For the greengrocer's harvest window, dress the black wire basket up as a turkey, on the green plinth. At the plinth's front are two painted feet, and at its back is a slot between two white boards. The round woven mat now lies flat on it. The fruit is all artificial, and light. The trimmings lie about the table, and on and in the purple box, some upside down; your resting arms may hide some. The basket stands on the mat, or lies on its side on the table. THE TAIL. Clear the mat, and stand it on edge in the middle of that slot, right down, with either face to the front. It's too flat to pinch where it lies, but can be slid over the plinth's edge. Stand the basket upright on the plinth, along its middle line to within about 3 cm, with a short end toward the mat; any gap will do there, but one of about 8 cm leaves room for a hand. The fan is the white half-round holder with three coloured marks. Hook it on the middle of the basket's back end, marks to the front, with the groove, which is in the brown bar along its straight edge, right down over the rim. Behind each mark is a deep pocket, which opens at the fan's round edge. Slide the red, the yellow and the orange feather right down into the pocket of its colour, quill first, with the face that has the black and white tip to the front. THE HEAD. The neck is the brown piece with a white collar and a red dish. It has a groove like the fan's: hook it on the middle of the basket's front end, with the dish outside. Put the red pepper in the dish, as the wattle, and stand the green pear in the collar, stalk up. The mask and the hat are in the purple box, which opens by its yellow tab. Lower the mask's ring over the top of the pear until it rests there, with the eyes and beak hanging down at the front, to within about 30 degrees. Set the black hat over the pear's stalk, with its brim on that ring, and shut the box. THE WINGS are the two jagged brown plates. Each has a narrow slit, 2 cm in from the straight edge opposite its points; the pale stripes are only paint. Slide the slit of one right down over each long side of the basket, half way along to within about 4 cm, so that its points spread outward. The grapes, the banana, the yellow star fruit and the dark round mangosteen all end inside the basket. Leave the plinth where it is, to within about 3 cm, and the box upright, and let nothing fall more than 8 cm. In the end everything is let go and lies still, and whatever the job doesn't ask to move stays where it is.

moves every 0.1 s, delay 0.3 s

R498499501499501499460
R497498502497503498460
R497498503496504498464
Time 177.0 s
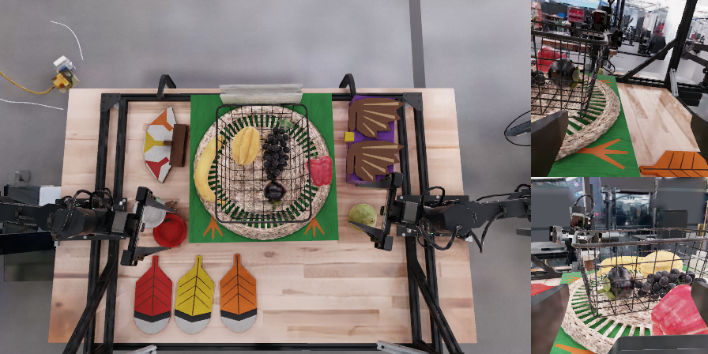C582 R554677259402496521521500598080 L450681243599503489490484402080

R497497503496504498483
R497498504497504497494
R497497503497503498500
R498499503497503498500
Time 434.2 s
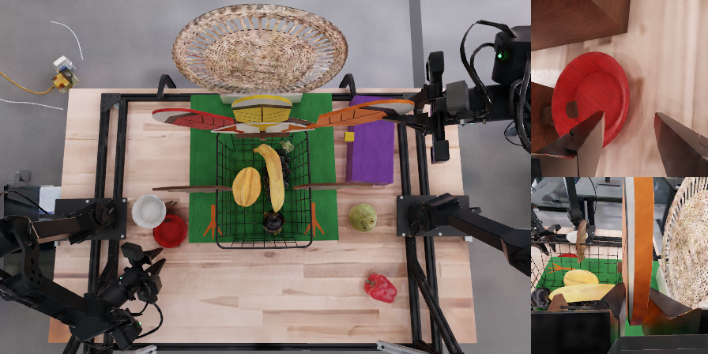C582 R556631298407537501498493600006 L432718225543574551510552415032

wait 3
R497505499501499500495
R494511500503499500495
R495509500
R495508501
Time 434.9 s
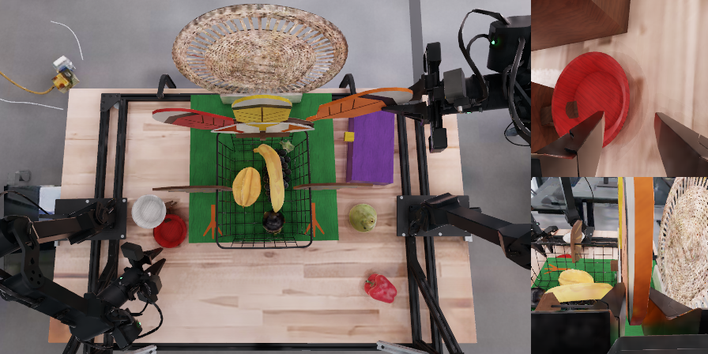C582 R556633301407536500498494600006 L432718225543574551510552415032

R493510500
R494508500
R494508501
R493508500
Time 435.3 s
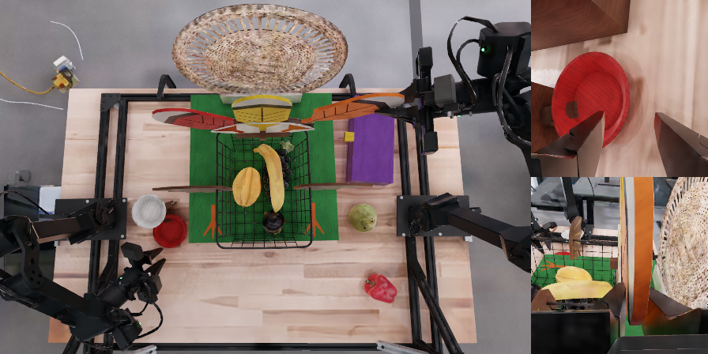C582 R554636301407536500497492600006 L432718225543574551510552415032

R493509500
R494508500
R493508501
R493508501
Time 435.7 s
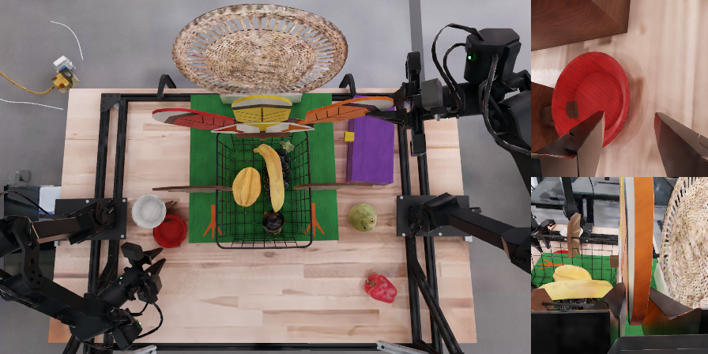C582 R551640301407536500497492600006 L432718225543574551510552415032

R494507500
R495507500
R495506500
R496505500
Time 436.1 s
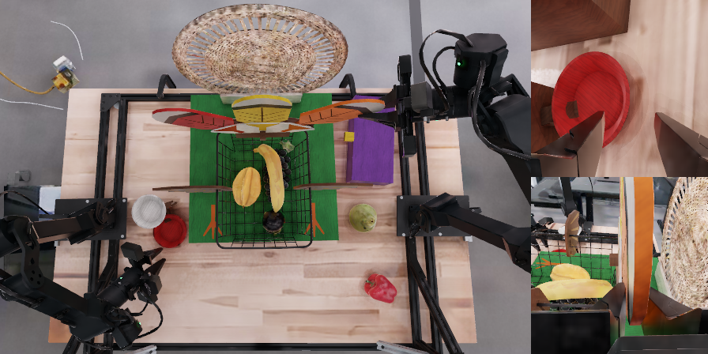C582 R548643301407536500497492600006 L432718225543574551510552415032

R496505501
R496505500
R497504500
R498504501
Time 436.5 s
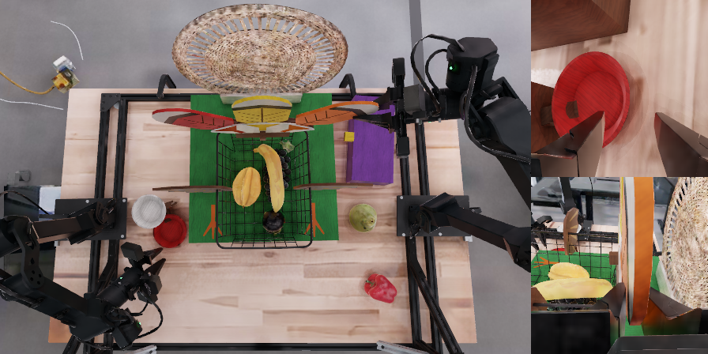C582 R546645301407536500497492600006 L432718225543574551510552415032

R497503500
R497504500
R497505501
R496505500
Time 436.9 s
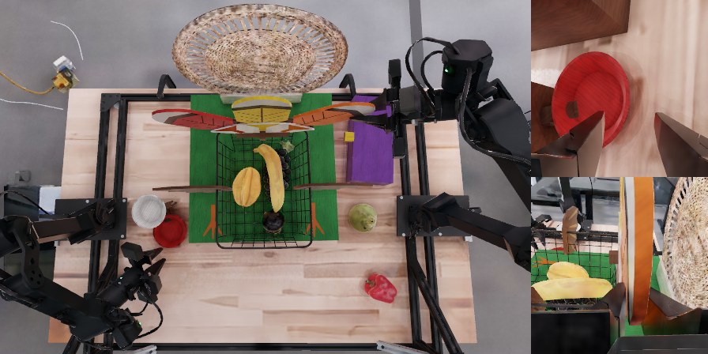C582 R545646301407536500497492600006 L432718225543574551510552415032

R496505501
R497505501
R497505500
R497504500
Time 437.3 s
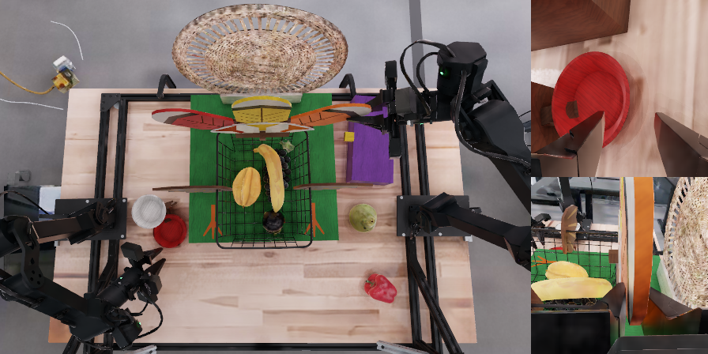C582 R544648301407536500497492600006 L432718225543574551510552415032

R499502500
hold
hold
hold
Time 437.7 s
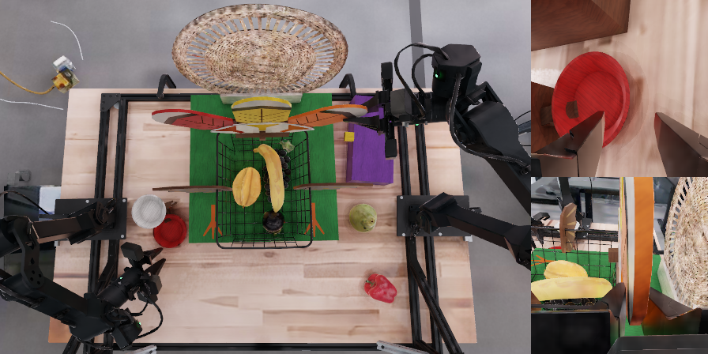C582 R543649301407536501497491600006 L432718225543574551510552415032

R500501501500500500527
R500500500500500501527
R500501500500500500521
R499500500500499500505
hold
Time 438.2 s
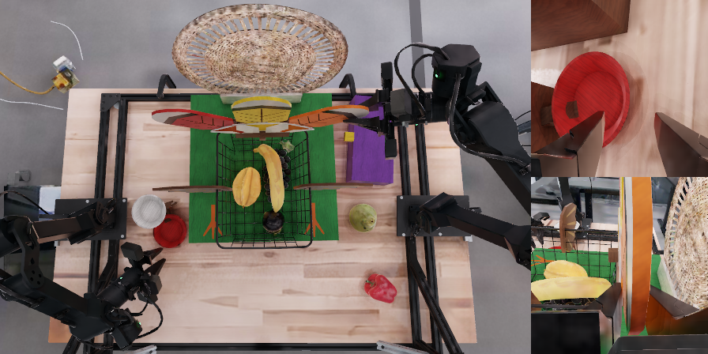C582 R543649301407536500497492600019 L432718225543574551510552415032

hold
hold
hold
hold
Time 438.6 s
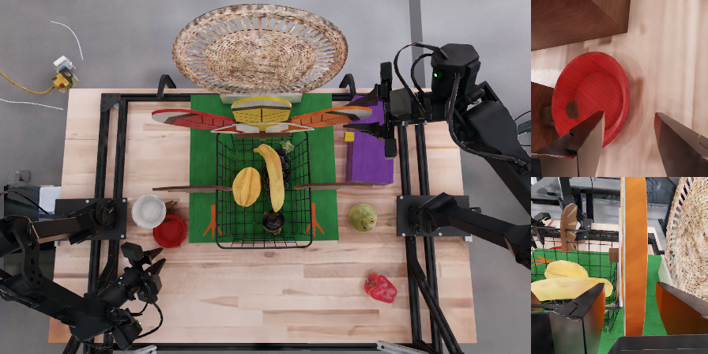C582 R543649301407536500497492600031 L432718225543574551510552415032

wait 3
R506498500
R511496500
R513495499
R512496499
R511495500
R509496500
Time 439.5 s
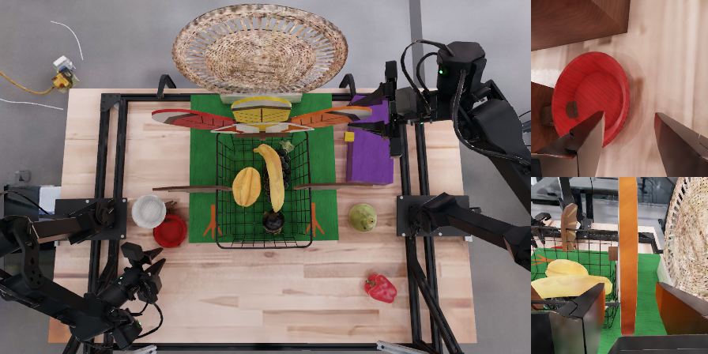C582 R546648302407536500497492600031 L432718225543574551510552415032

R508496500
R507497500
R507497499
R507497499
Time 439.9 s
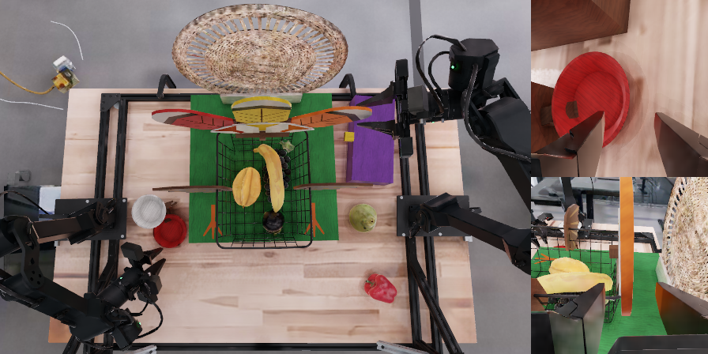C582 R550647302407536500497492600031 L432718225543574551510552415032

R505498500
R505498500
R505498500
R505498500
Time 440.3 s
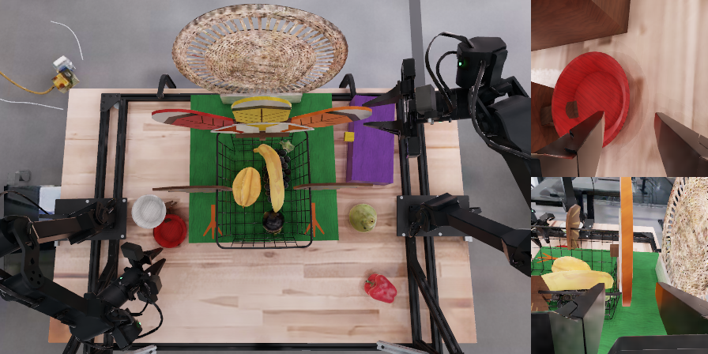C582 R552646301407535500497492600031 L432718225543574551510552415032

R504499500
R504498500
R505498500
R505498500
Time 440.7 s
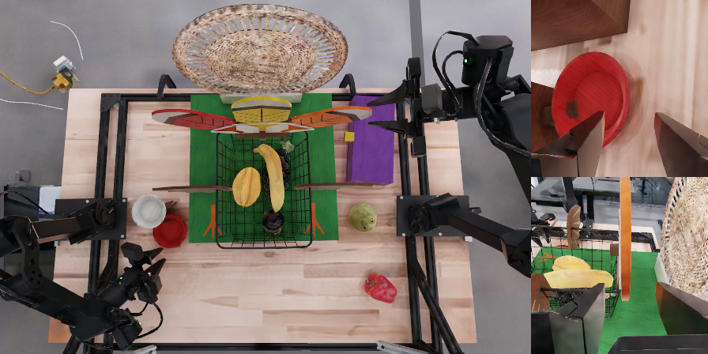C582 R554645301406535500497492600031 L432718225543574551510552415032

R505498500
R504498500
R504498500
R503499500
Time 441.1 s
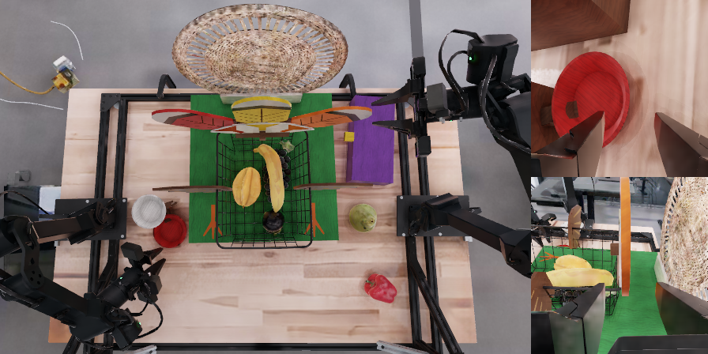C582 R556644301406535500497492600032 L432718225543574551510552415032

hold
hold
hold
hold
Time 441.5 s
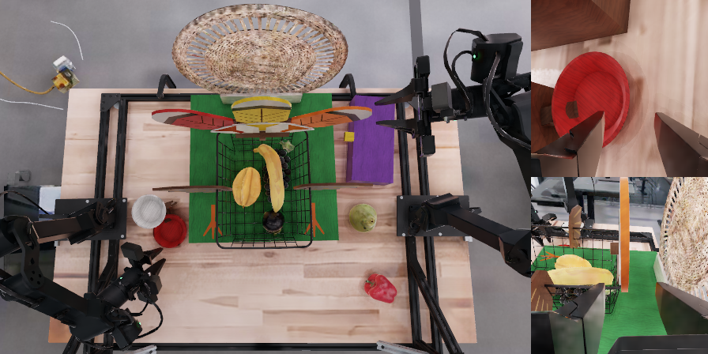C582 R558643301406535500497492600032 L432718225543574551510552415032

L505507504500499500495
L509512508500498500495
L509513509
L507510507501499500500
L506507506
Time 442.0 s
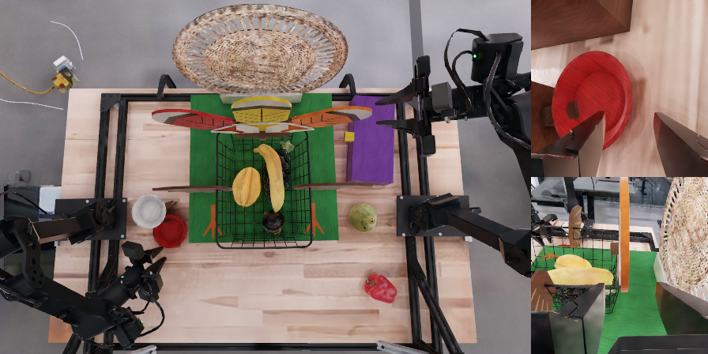C582 R558643301406535500497492600032 L433720226542574552511552416029

L504506505
L503506504
L503505503
L503504503
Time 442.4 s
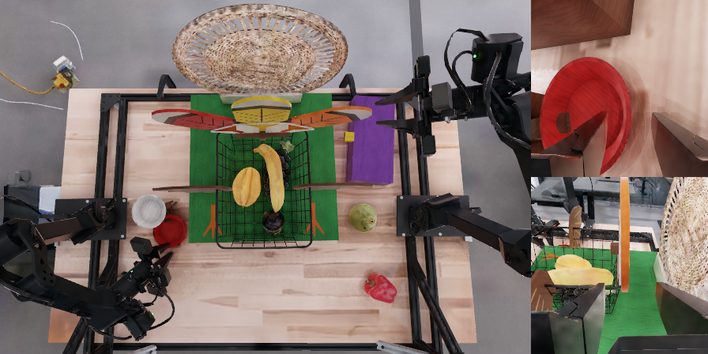C582 R558643301406535500497492600032 L436724229542574552512553416028

L502503503
L502503503
L502504503
L501502501
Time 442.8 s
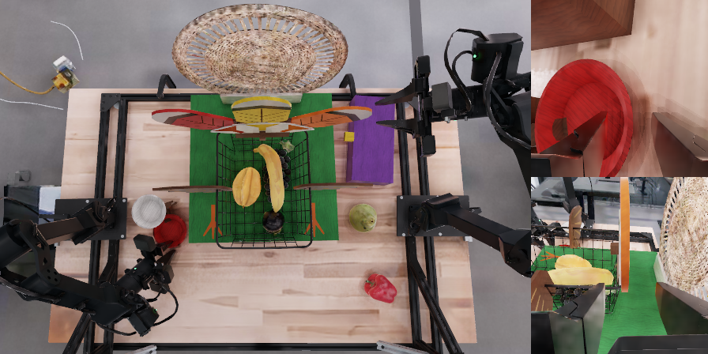C582 R558643301406535500497492600032 L437726230542574553512553416028

hold
hold
hold
hold
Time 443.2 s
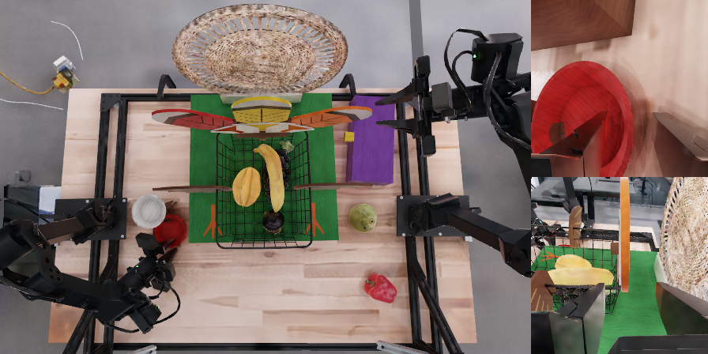C582 R558643301406535500497492600032 L437727231542574552511553416027

L501500500499500500473
L500500500500500500473
L500500500500500500485
hold
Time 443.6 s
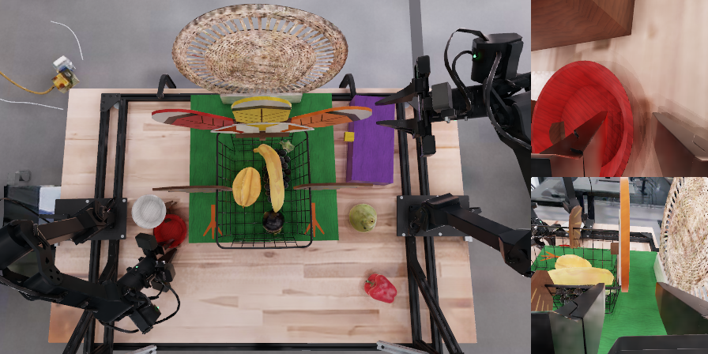C582 R558643301406535500497492600032 L437727231542574552511553416016

hold
hold
hold
hold
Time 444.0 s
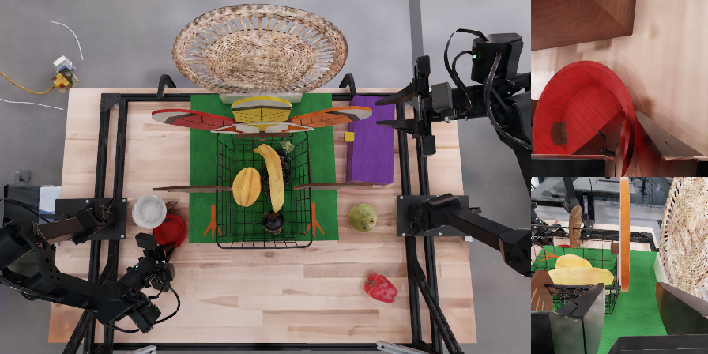C582 R558643301406535500497492600032 L437727231542574553511553416005

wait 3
L500481500
L499463499
L499449495501503500497
L499444491502507500497
L503443484503509500497
L507444479503509500497
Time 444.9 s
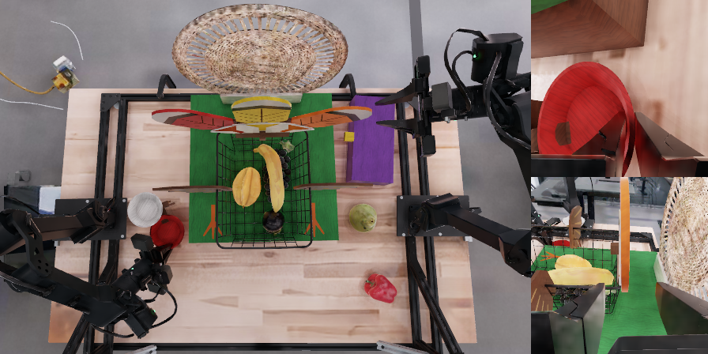C582 R558643301406535500497492600032 L437715230542575552510553416005

L514448473503509499497
L518452469502510499497
L522461469502509498497
L523469470502508498497
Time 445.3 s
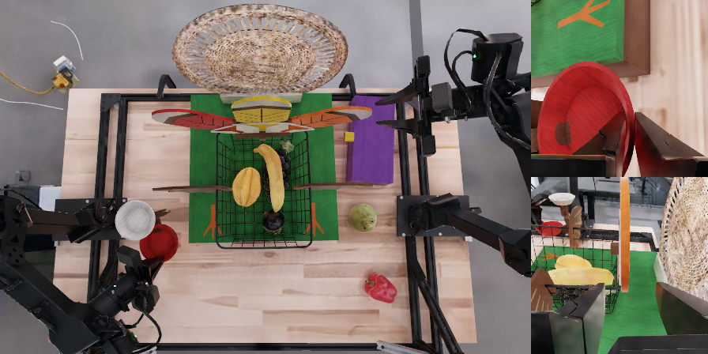C582 R558643301406535500497492600032 L440693222548573549500556417005

L524477474501506498497
L524480476500505498497
L525484477501505498497
L527486478501504498497
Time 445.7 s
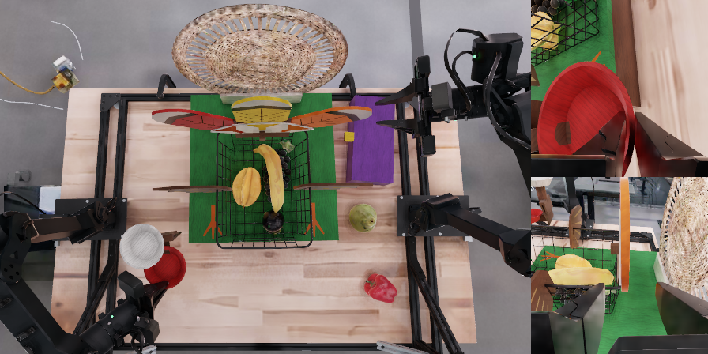C582 R558643301406535500497492600032 L449681210554571545492558419005

L529488479500504498497
L530489480500504498497
L531491481500504498497
L533492483499504498497
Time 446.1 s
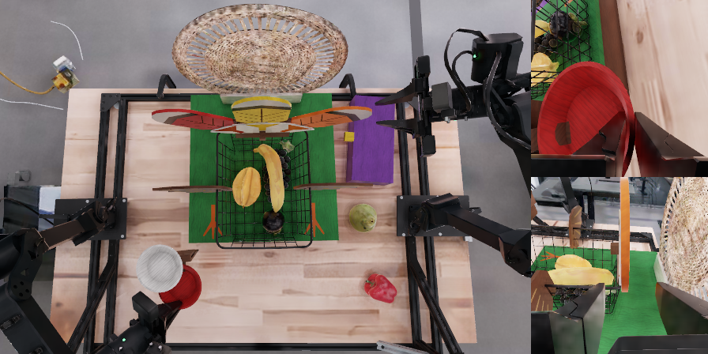C582 R558643301406535500497492600032 L459676202558570542488559420005

L534494486499503498497
L536495489499503497497
L536498492499503498497
L536498495499502499497
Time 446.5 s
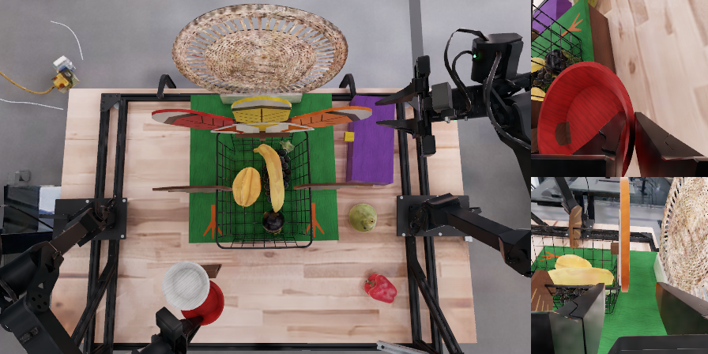C582 R558643301406535500497492600032 L471673196561569539485559420005

L536499500498502499497
L535500503497501500497
L522500504
L517500506499500501497
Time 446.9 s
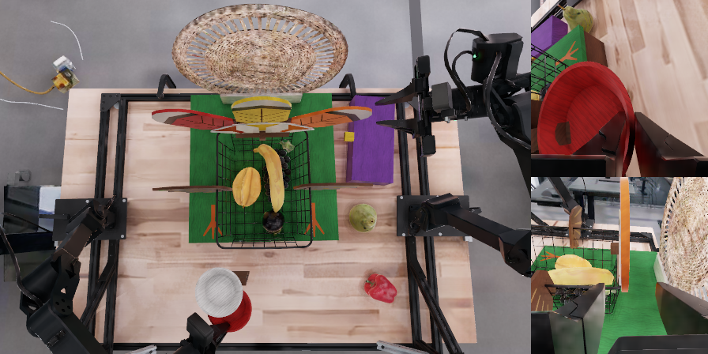C582 R558643301406535500497492600032 L485673193563569536483557420005

L517501509499501501497
L519501509498501501497
L513500507
L508500505498500501497
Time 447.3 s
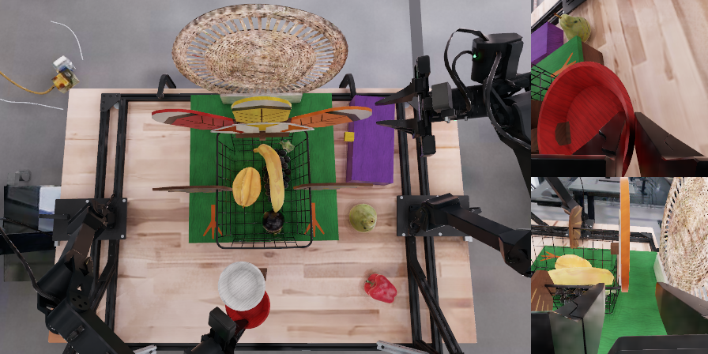C582 R558643301406535500497492600032 L495675196562571533481555418005

L507500506498499502497
L507500507
L505500506499500501497
L504501505499500501497
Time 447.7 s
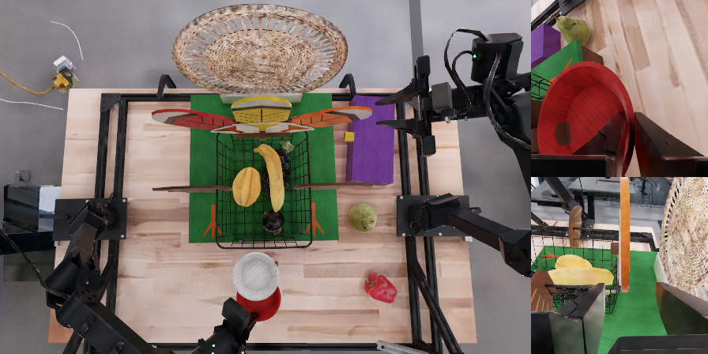C582 R558643301406535500497492600032 L500675198561573531480552417005

L503499504499500501497
L503499504
L503499504499500501497
L503500504
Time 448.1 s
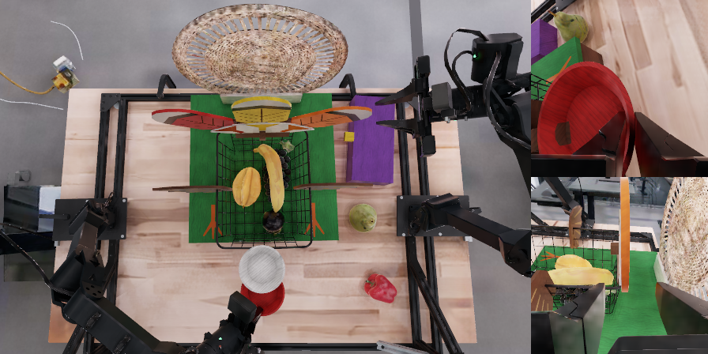C582 R558643301406535500497492600032 L501676200559575530480550416005

L502498502
hold
hold
hold
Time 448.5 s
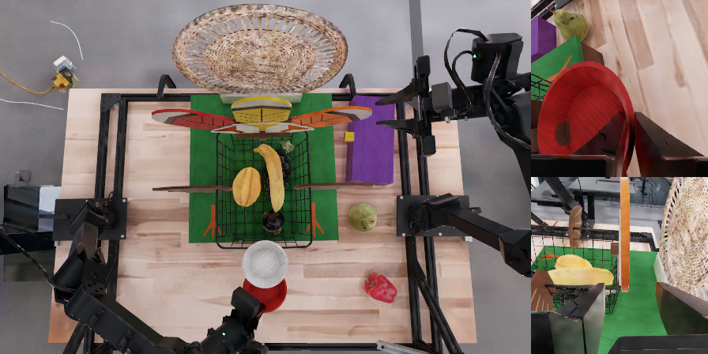C582 R558643301406535500497492600032 L502676202558576530479549415005

hold
L500501506502500500497
L500503512504500500497
L500506514504500500497
L500508512503500500497
L500511507
L500513504
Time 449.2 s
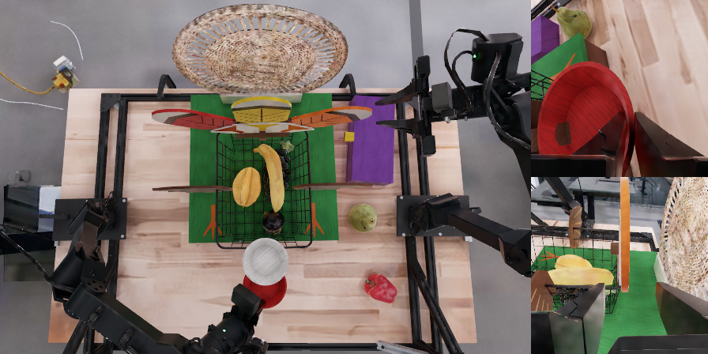C582 R558643301406535500497492600032 L502677205558575532479552417005

L500514502
L501513502
L500510501
L500505501
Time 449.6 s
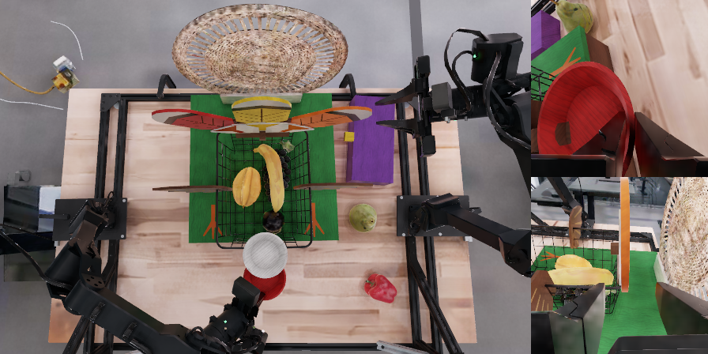C582 R558643301406535500497492600032 L502681207558575533479553418005

L500504500
L500504501
L500505500
L500505500
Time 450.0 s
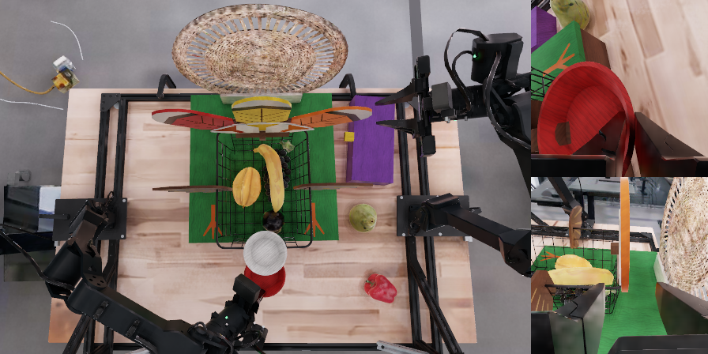C582 R558643301406535500497492600032 L502685208558574533479553418005

L500504501
L500505501
L500504500
L500503500
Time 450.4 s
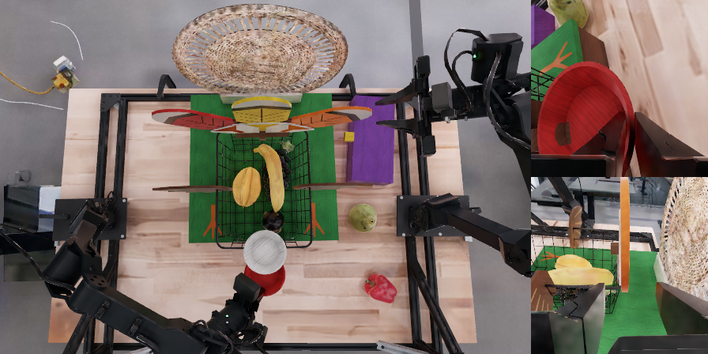C582 R558643301406535500497492600032 L502687208558574533479553418005

hold
hold
hold
hold
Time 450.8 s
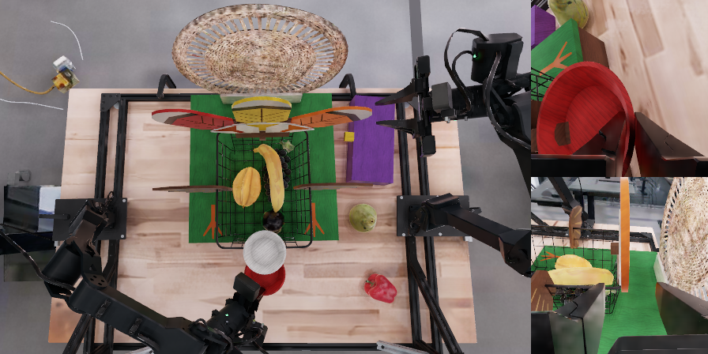C582 R558643301406535500497492600032 L502687208559574534479554418005

L499501500500500500516
L500501500501500500516
L500501500501500500513
hold
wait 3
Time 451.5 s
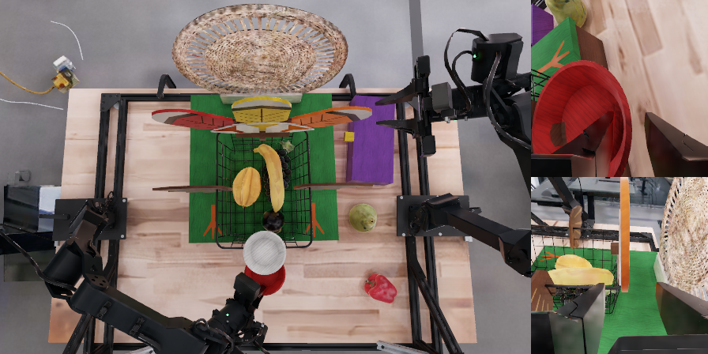C582 R558643301406535500497492600032 L502688208558574534479554418019

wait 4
L489487494
L478474488
L473470494497499498500
L472476504495499497500
L476483516493499495500
L476488522492499494500
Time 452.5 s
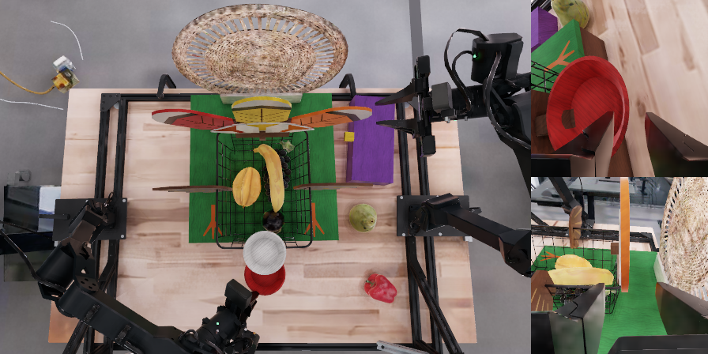C582 R558643301406535500497492600032 L495680205559574533479554418019

L476489524491499493500
L477489524490499493500
L477489525491499493500
L477489525491499493500
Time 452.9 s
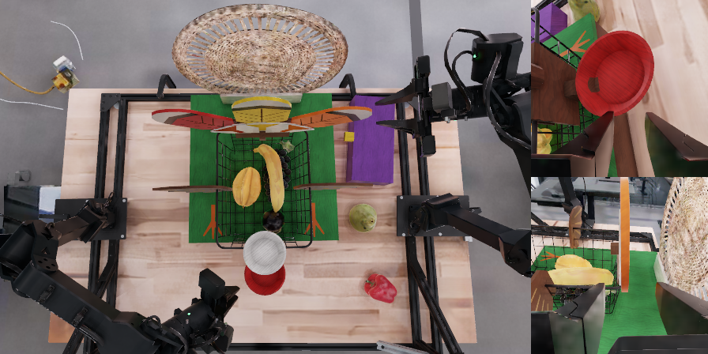C582 R558643301406535500497492600032 L487674211564572527484547413019

L476489525491499493500
L476489525490499493500
L477488525491499493500
L477488524491499493500
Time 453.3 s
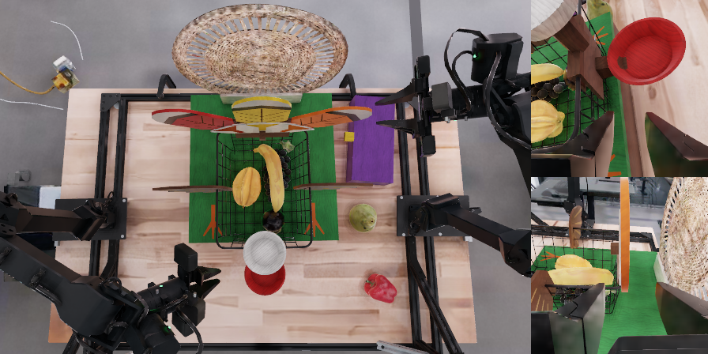C582 R558643301406535500497492600032 L477669221571568519491536407019

L477488524491499493500
L477488524491500493500
L477488525491499493500
L477488524491499493500
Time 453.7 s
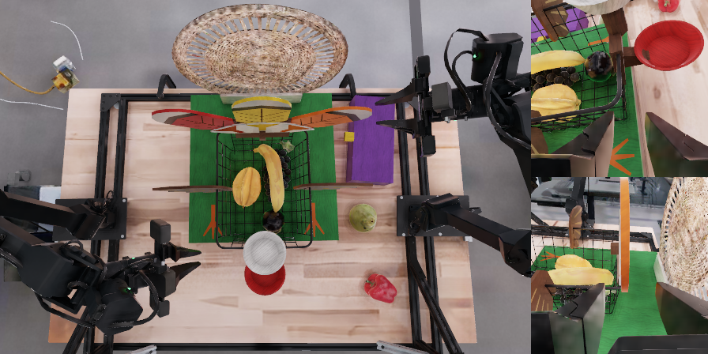C582 R558643301406535500497492600032 L466663232578561511496523403019

L486492515495499496500
L488494512495500497500
L487492513495500496500
L487492515495500496500
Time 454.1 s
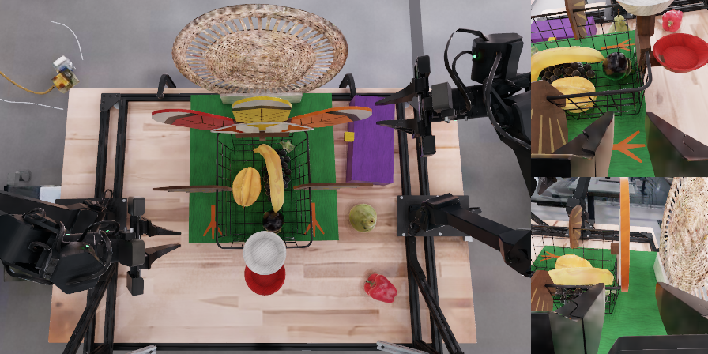C582 R558643301406535500497492600032 L459659240583556506499513401019

L491496509497500497500
L493497508497500498500
L493497506497500498500
L494496506497500498500
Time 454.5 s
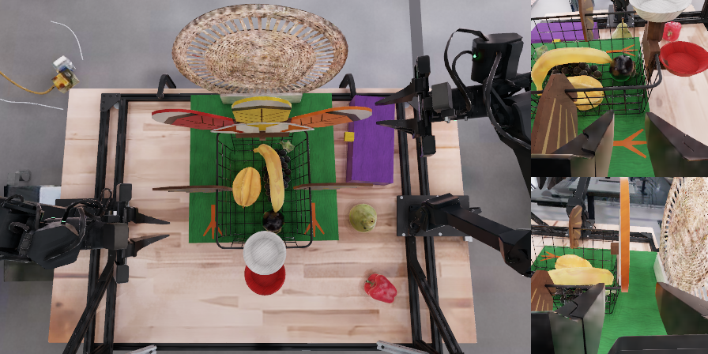C582 R558643301406535500497492600032 L453656246586551503499506400019

L495498504
L496498505499499499500
L496498503
L497498503499500499500
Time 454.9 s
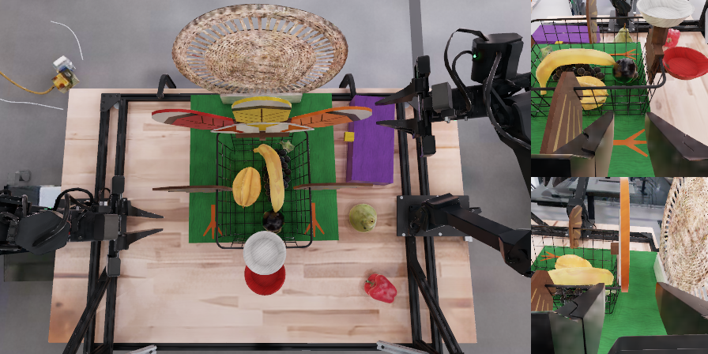C582 R558643301406535500497492600032 L451655248587549502501502400019

L497499503
L497499503498500499500
L498500502
hold
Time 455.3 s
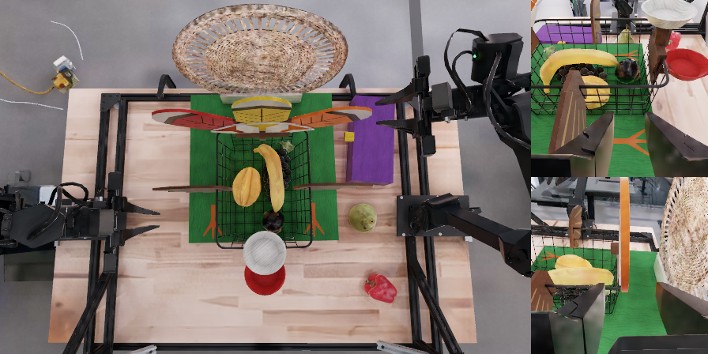C582 R558643301406535500497492600032 L450654249588548501501501400019

hold
hold
hold
R500502498499501498500
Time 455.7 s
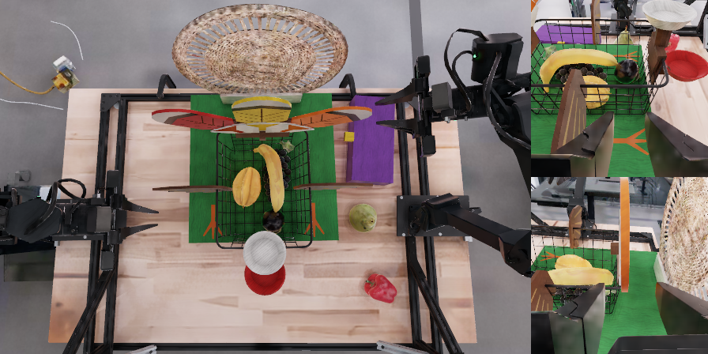C582 R558643301406535500497492600032 L449654250588548501501500400019

R501508490495504495500
R503517480490507490500
R506525472485510486500
R511532466483513483500
R518537463482516481500
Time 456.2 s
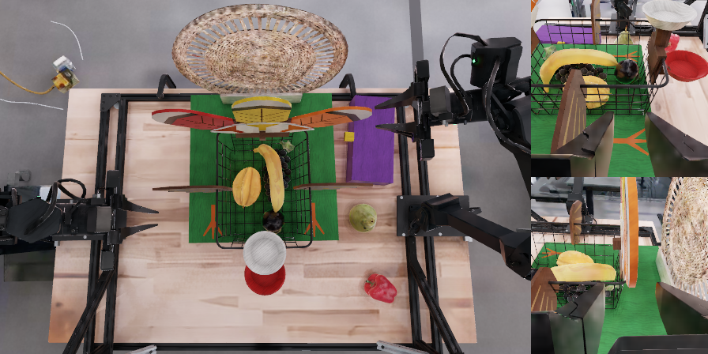C582 R558646297409541502501498600032 L449654250588548501501500400019

R525539463483519480500
R531539467486520481500
R534537472490520483500
R535534478493520485500
